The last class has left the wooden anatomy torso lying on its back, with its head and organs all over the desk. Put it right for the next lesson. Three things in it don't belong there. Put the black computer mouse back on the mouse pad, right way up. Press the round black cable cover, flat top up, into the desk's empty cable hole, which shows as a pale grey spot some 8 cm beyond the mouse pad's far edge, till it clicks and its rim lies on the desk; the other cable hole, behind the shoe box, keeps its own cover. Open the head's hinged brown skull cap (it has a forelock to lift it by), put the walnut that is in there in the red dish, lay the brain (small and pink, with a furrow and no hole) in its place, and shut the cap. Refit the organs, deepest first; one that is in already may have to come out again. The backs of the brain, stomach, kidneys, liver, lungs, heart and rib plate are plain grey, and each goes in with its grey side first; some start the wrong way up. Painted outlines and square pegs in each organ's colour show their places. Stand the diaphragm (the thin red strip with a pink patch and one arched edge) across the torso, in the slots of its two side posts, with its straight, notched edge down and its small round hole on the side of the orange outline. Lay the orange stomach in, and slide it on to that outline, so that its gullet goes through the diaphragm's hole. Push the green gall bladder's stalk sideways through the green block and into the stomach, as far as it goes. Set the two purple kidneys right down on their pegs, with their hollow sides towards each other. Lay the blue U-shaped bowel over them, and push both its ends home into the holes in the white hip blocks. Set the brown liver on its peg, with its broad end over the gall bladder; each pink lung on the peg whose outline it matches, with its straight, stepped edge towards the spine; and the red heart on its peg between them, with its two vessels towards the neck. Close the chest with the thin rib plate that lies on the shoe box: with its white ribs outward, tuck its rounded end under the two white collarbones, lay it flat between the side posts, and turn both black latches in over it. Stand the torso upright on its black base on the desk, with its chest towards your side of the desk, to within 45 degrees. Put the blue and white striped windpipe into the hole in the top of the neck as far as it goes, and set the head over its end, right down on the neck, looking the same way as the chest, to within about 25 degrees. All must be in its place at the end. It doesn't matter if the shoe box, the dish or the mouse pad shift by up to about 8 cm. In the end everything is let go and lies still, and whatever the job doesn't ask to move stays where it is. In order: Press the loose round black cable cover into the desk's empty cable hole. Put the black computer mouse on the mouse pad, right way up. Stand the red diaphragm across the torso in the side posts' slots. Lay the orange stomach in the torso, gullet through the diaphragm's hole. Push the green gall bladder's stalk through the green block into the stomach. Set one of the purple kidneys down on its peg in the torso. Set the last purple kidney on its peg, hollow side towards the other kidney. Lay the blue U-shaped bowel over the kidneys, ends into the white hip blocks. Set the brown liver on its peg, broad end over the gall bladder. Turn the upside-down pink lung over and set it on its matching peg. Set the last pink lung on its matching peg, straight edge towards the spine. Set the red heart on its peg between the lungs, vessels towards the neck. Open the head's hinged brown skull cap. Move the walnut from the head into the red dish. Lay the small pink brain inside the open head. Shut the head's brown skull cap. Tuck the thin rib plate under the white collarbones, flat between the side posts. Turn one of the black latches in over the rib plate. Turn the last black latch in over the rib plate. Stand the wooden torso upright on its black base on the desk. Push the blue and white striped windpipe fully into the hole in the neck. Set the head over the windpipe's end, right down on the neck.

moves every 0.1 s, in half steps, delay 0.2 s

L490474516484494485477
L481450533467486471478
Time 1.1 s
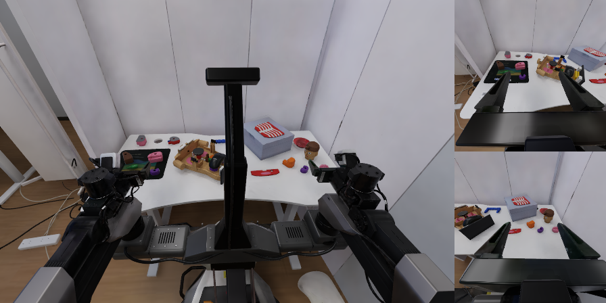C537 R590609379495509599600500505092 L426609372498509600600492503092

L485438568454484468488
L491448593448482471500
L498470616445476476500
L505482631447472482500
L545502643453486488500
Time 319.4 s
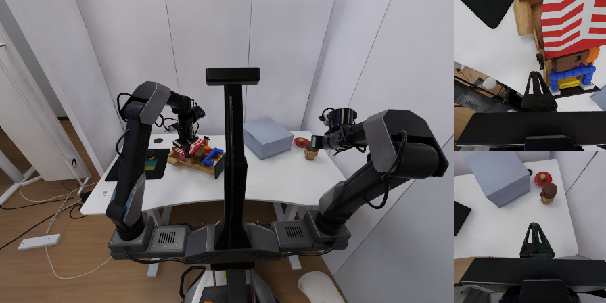C537 R597616410504565576600503493000 L457639423488599511563499578000

hold
hold
hold
L500512500
L500524503
L499528498
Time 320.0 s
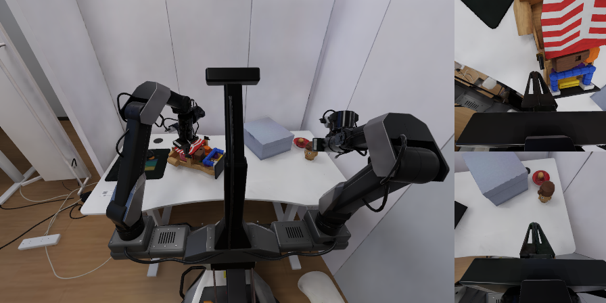C537 R598616408505565576600501492000 L457639423488599511563499578000

L499526498
L499518498
L497514500
L497512500
L497510500
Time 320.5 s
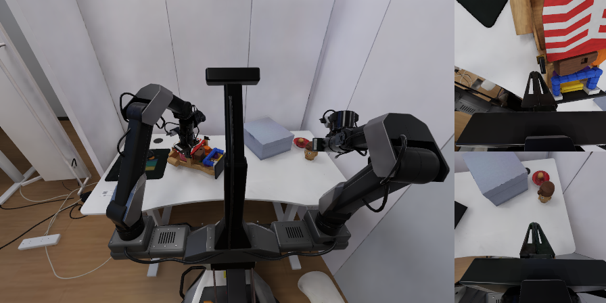C537 R598616408506565576600501492000 L457644423488599511563499578000

L502506506
L506502510
L509500516
L511498519
L510498521
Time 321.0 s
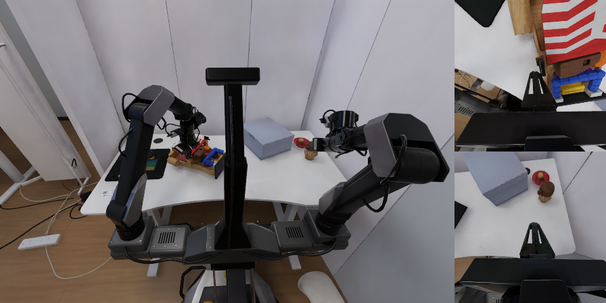C537 R598616408506565576600501492000 L458646424488599510563499578000

L510500523
L507500523
L504500523
L500500524
L495498525
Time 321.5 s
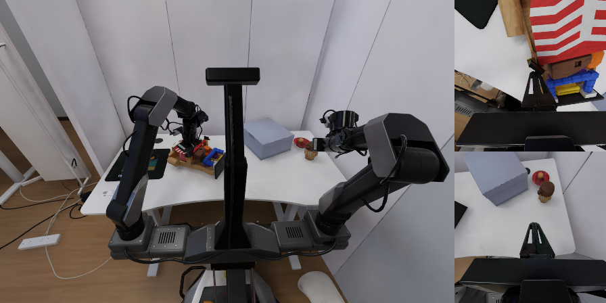C537 R598616408506565576600501492000 L459646427488599510563500578000

L488500523
L484500522
L486500515
L492498509
L497484505
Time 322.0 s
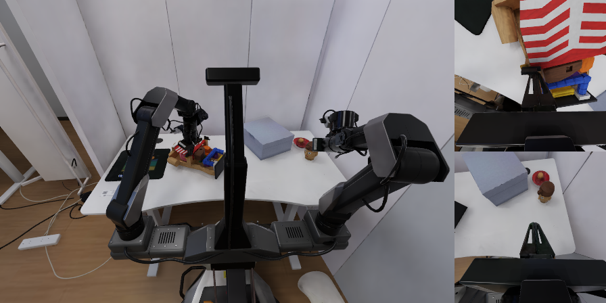C537 R598616408506565576600501492000 L459646431488599510563499577000

L500470503
L501460504
L501456504
L502470506
L502486506
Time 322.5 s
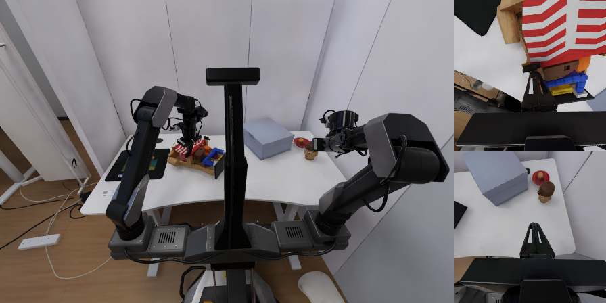C537 R598616408506565576600501492000 L458642431487599509563501578000

L500494503
L501496502
L501496502
hold
hold
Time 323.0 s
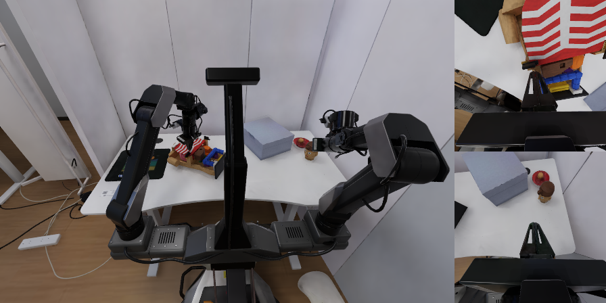C537 R598616408506565576600501492000 L459639432488599510563500578000

hold
L510490526505512503500
L521480551511524506500
L540486582522536510500
L549500596526542515500
L557512599527544519500
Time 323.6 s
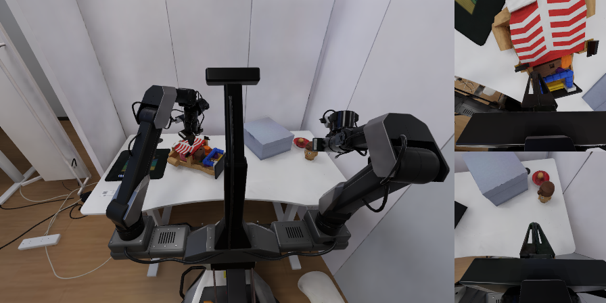C537 R598616408506565576600501492000 L461635439486597519571497570000

L558518598527544519500
L558522588526540520500
L553522579526534520500
L546520558522526516500
L538518544515518511500
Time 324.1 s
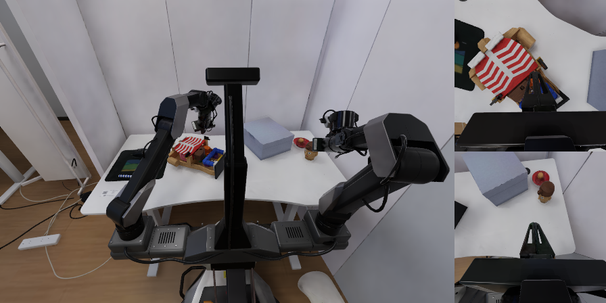C537 R598616408506565576600501492000 L473634463482586548592497538000

L523512530511510506500
L517512525510506502500
L506520510504504502500
L501520502
L499512496
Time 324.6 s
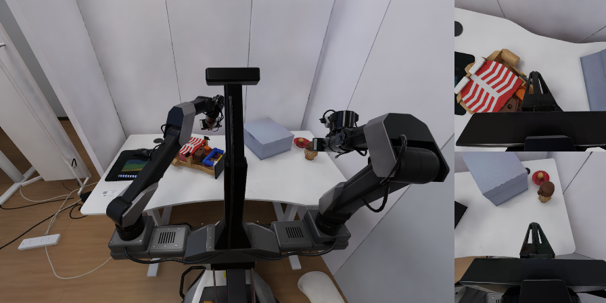C537 R598616408506565576600501492000 L480636473484577561596499527000

L499504498
hold
hold
hold
hold
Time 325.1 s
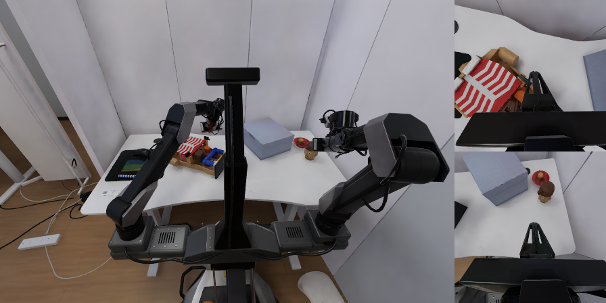C537 R598616408506565576600501492000 L480639472484577561596499527000

hold
hold
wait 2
L500512500
L500524500
L499528498
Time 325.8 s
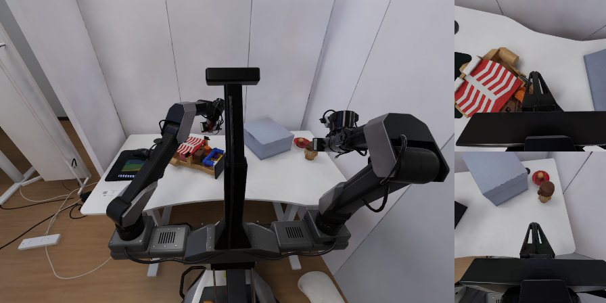C537 R598616408506565576600501492000 L480639472484577561596499526000

L497526497
L499518498
L497512500
L498510501
L498510501
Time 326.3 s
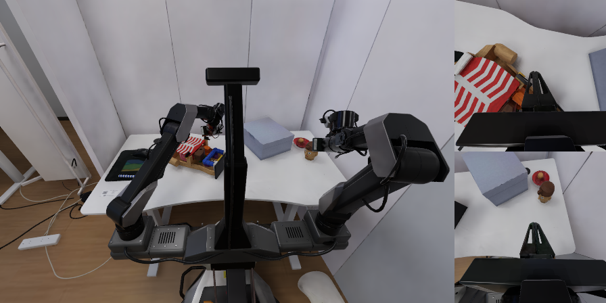C537 R598616408506565576600501492000 L480644472484577561596500526000

L496506493
L495502486
L496498480
L499494480
L496496480
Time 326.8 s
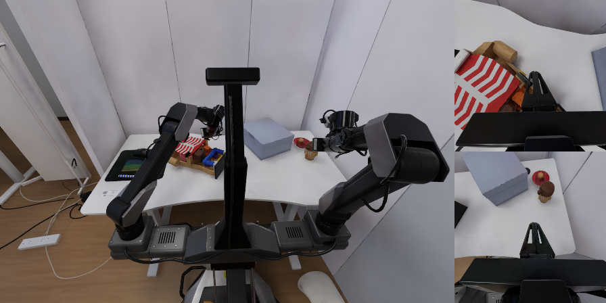C537 R598616408506565576600501492000 L480646471484577561597500526000

L493496480
L489496481
L486496481
L484496485
L483496486
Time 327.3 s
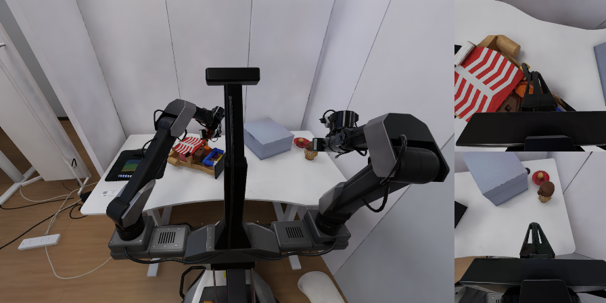C537 R598616408506565576600501492000 L478646466484577561597500526000

L479496491
L476498494
L472498501
L471498504
L478498506
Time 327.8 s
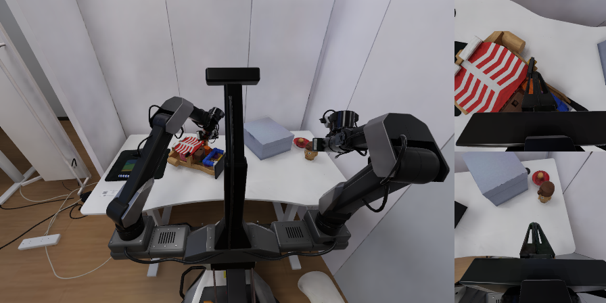C537 R598616408506565576600501492000 L475646463484577561597500525000

L486500505
L494486502
L497474500
L498460501
L498452504
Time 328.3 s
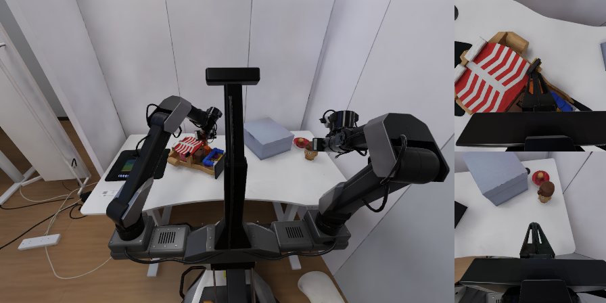C537 R598616408506565576600501492000 L473645463484578560597500525000

L500466506
L501484504
L500496503
hold
hold
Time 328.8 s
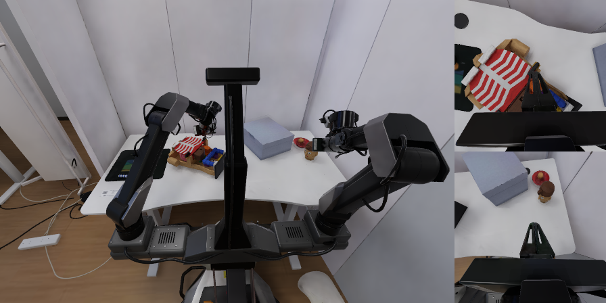C537 R598616408506565576600501492000 L473638463484577561597500526000

L474494507496486480540
L447486512493474461540
L408480519492468454540
L390472519494466450531
L380476509494466447517
L377480501494468447506
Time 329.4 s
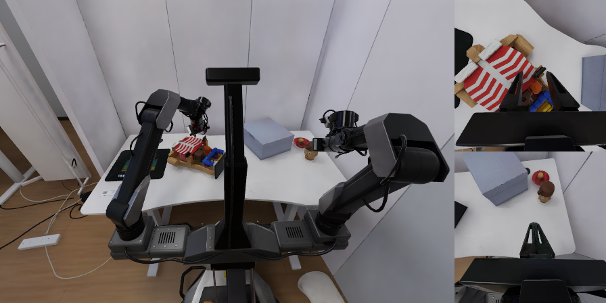C537 R598616408506565576600501492000 L465637465498584555589476540049

L377484493495470446500
L379488486497470444500
L385510478500474445500
L391528473501474446500
L421554473497480460500
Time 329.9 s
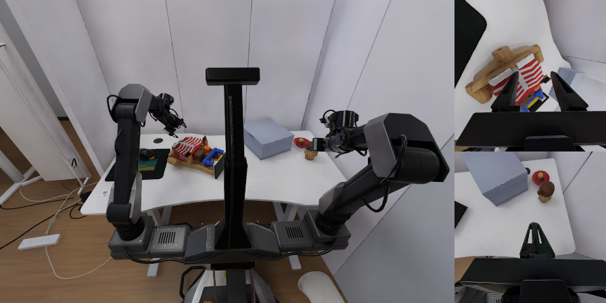C537 R598616408506565576600501492000 L441635464530580553556441558061

L450574480496486474500
L484570488498492486500
L497564487495496494500
L502546490
L503536495
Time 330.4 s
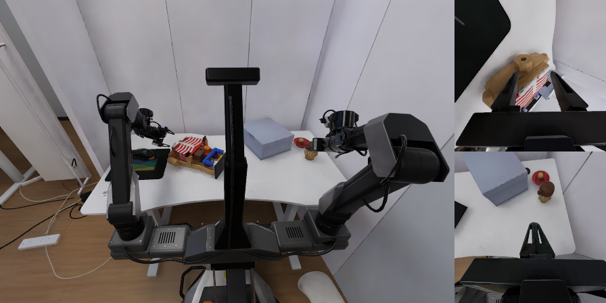C537 R598616408506565576600501492000 L429646460543569558531429563061

L506524500
L507518505
L510516505
L510512505
L507506505
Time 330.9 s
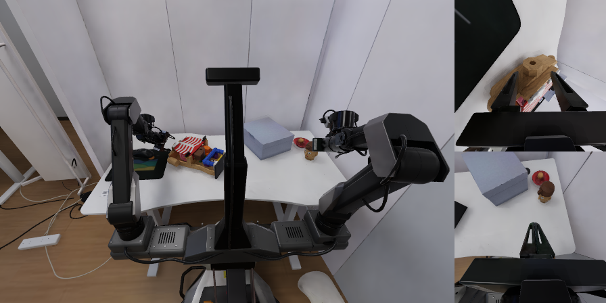C537 R598616408506565576600501492000 L430652460543570557530429564061

L503502503
hold
hold
L506508510
L512518516
L513522515
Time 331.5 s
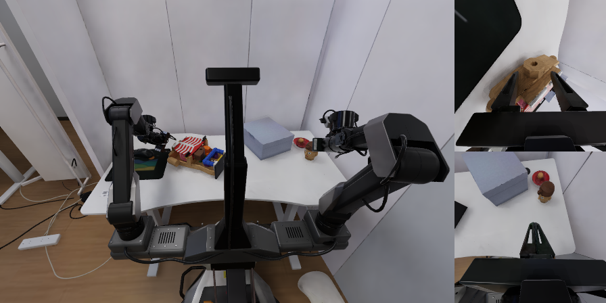C537 R598616408506565576600501492000 L430653460544570557530429564061

L512524511
L509518508
L508512506
L505510506
L505508506
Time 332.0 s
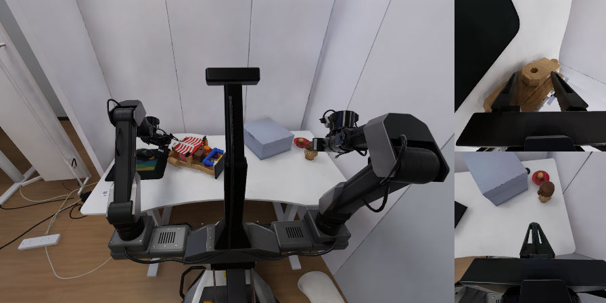C537 R598616408506565576600501492000 L433657463544570557530429564061

L503504503
hold
L500500500500500500469
L500500500500500500469
L500500500500500500482
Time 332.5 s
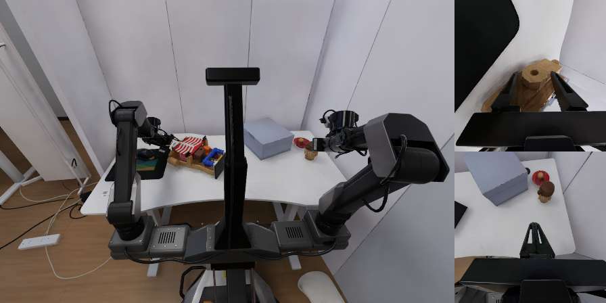C537 R598616408506565576600501492000 L433658464544570557530429564054

L501500502502500499489
L501500502502500499489
L501500502500500500489
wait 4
L503486497502500506490
L505472496505500509490
L514456501507502515490
L521438509511508519490
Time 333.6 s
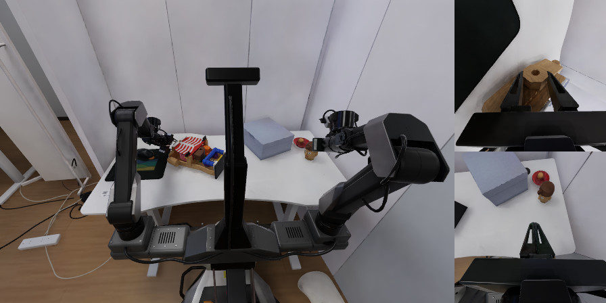C537 R598616408506565576600501492000 L433658464542571557530430565042

L533424519516516521490
L544418526517522522490
L553420528517524522490
L560424530517526520490
L567432529516528518490
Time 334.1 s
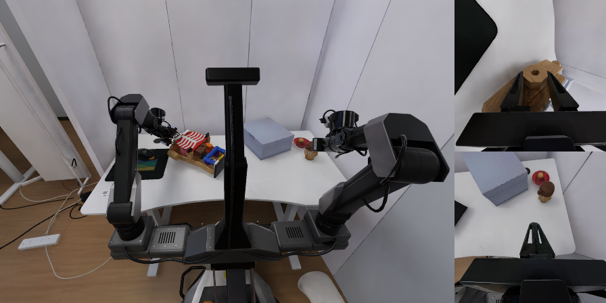C537 R598616408506565576600501492000 L437647468534573560545432558042

L570436529514530517490
L573440526516530515490
L575444525515530514490
L578446520515532514490
L580446518515534514490
